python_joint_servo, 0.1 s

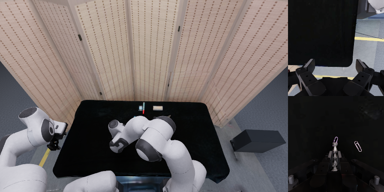R joints 44 30 5 -125 -8 155 18, 363 178 24, 3 0 -100, -12 -99 0, 10. L joints 15 -41 25 -147 19 108 73, 251 497 338, -2 2 -100, -100 0 2, 85. Camera -70 -21 1140, 65 -2 -76, -3 -100 0
right.servo_j([0.773, 0.520, 0.086, -2.175, -0.146, 2.703, 0.312])
right.gripper.move(0.010)
left.servo_j([0.254, -0.711, 0.429, -2.574, 0.323, 1.891, 1.272])
left.gripper.move(0.085)

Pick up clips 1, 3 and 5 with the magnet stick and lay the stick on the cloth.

right.servo_j([0.772, 0.519, 0.087, -2.176, -0.147, 2.704, 0.314])
right.gripper.move(0.026)
